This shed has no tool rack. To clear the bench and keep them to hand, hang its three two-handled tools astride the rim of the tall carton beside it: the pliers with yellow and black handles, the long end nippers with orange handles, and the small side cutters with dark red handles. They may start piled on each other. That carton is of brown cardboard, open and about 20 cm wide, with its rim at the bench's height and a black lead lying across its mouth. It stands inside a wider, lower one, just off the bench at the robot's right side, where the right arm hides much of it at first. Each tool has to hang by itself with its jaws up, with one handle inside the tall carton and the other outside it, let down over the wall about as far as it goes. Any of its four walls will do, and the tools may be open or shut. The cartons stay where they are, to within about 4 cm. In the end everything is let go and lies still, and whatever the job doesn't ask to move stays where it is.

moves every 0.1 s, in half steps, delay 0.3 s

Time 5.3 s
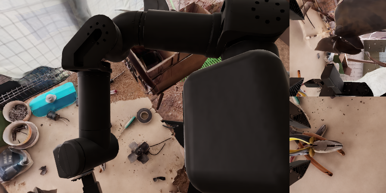C568 R448692267500599516405505469067e476591320 L465657215407525529529499596108e601607181

R504516499
R500514498501500504500
R500516498
R504514497
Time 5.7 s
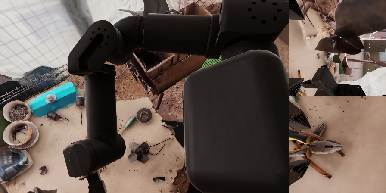C568 R448696267497599516405502469066e477595321 L465657215407525529529499596108e601607181

R502508498
R500504498e503510504
Re503510504
R504502499
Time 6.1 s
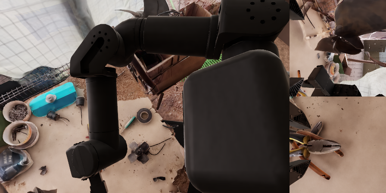C568 R448698267495598517405501469066e477597321 L465657215407525529529499596108e601607181

hold
hold
hold
hold
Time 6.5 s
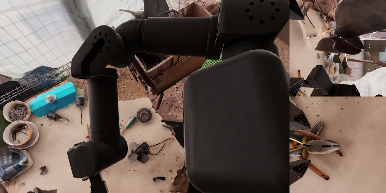C568 R448698267495598517405501469066e478598321 L465657215407525529529499596108e601607181

hold
hold
hold
R500508500500500502500
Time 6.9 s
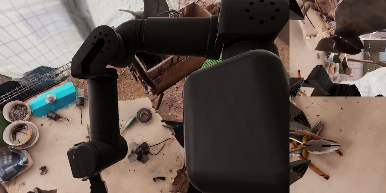C568 R448698267495598517405501469066e478598321 L465657215407525529529499596108e601607181

R500516500
R502514500500498500460
R502506500500498500460
R502502502502500500460
R502504502502500500460
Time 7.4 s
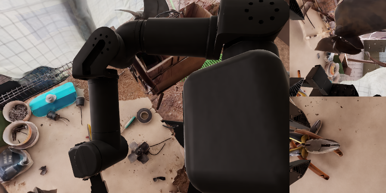C568 R448699267494598517405500469062e478599321 L465657215407525529529499596108e601607181

R502504502502500500460
R502504502500500500460
R502494502
R502484502
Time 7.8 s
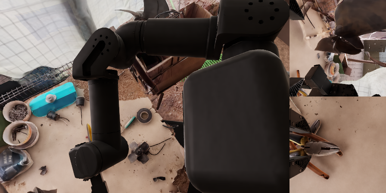C568 R448700267494598517405500469048e478599320 L465657215407525529529499596108e601607181

R500458502498500498490
R494436499492500500490
R487416496485500499490
R489408498481500496490
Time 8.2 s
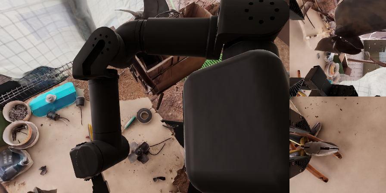C568 R450698267495598517405501468048e478598322 L465657215407525529529499596108e601607181

R487438496485500499490e505478544
R487472498495502503490e504496518
R499494496
R499496496
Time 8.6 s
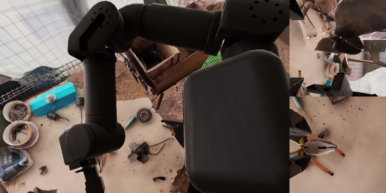C568 R449685267498600508405501468048e478592330 L465657215407525529529499596108e601607181

R497494495
R497496495
R497496496
hold
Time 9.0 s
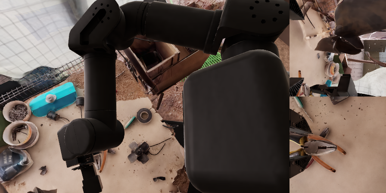C568 R449683267498600507405500469048e478591332 L465657215407525529529499596108e601607181

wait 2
R505486515496508499490
R512474530491516498490
R519460553485526497490
R527452562483532495490
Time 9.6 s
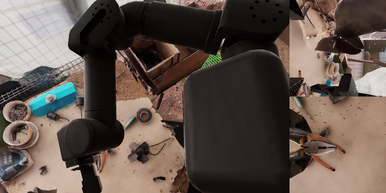C568 R449682267498600506405500470048e479592333 L465657215407525529529499596108e601607181

R526448568481536496490
R527448564479536498490
R528450566480536500490
R532452565480534500490
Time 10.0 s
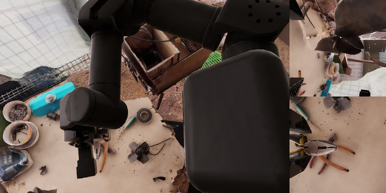C568 R453674277500600497401500488048e484593347 L465657215407525529529499596108e601607181

R531458561482532502490
R523454563485534505490e562458573
R512460549489526506490e552468555
R516462550489526506490e562484555
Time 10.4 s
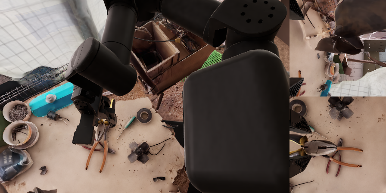C568 R459665290499599484401501512048e495595363 L465657215407525529529499596108e601607181

R527466552487528505490
R521478545488524502490
R524482546491524504490
R534478548489528504490e598464552
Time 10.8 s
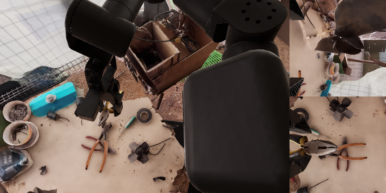C568 R464658299492597476405500530048e507589374 L465657215407525529529499596108e601607181

R527482543491524504490e586458544
R526482550493524506490
R537482552491528506490
R532486547493524504490
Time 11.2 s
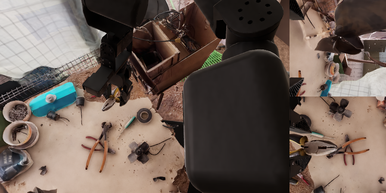C568 R469653308485594471411500546048e523587383 L465657215407525529529499596108e601607181

R533488544493524506490
R541484549491528508490
R538490547493524504490
R538492545493524506490
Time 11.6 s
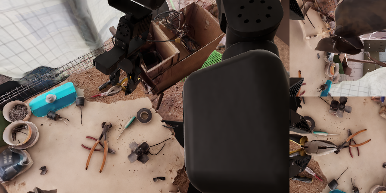C568 R475650317476592469420500560048e543579389 L465657215407525529529499596108e601607181

R543490551493530507490
R542494545495526503490
R536492546493526506490
R539490551492530510490
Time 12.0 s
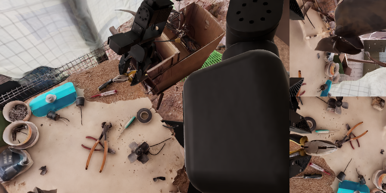C568 R482647326465588468432499573048e568571386 L465657215407525529529499596108e601607181

R533494544495524507490
R533494542496526509490
R535492550494532511490
R529496541493524507490
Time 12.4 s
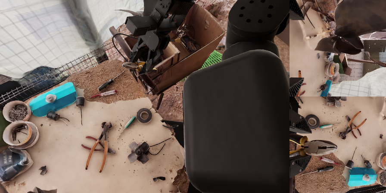C568 R489645336456585472446500584048e592565375 L465657215407525529529499596108e601607181

R524496540494524509490e564496422
R529496551495532513490e570500400
R526500540496524509490
R522500536496524511490
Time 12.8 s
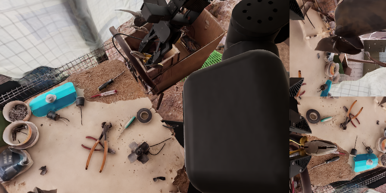C568 R495644344447582478461499592048e608565360 L465657215407525529529499596108e601607181

R522498551497532515490
R530502565495538517490
R525504564495538517490e528512419
R521506565498538519490e519506435
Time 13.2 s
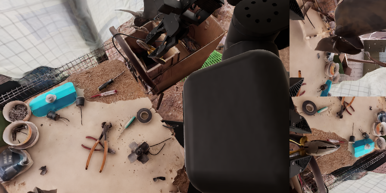C568 R500644354437577487478498598048e618566345 L465657215407525529529499596108e601607181

R525510564499538516490
R523514565499538516490
R515512564502536518490
R511512563504536520490e504514487
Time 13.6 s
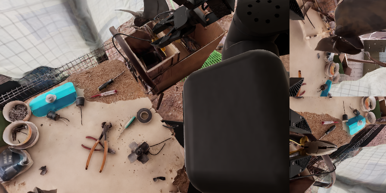C568 R505645367427569505504497600048e624570330 L465657215407525529529499596108e601607181

R509514564504536520490e500506500
R514526558503534516490
R508524562505534515490
R502516563508536519490e498544519
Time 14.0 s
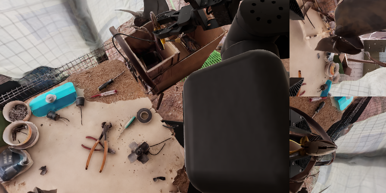C568 R508646381423558527530496595048e626576324 L465657215407525529529499596108e601607181

R502516563510536518490e492536532
R503526556509532514490
R502524559509534514490
R499514555509532514490e484562532
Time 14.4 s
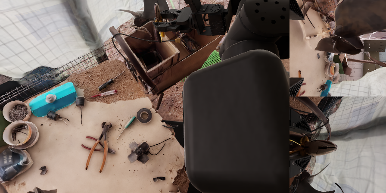C568 R510650396427548549553494584048e625584325 L465657215407525529529499596108e601607181

R495512546509526513490e482542540
R497514535508518509490
R498508519504510507490
R497502517503510505490
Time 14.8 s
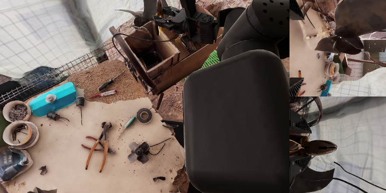C568 R512654408438538569572493569048e623595330 L465657215407525529529499596108e601607181

R500502520505510505490e489510527
R498504519505510505490e488508531
R498506513505508503490
R498506511503506504490
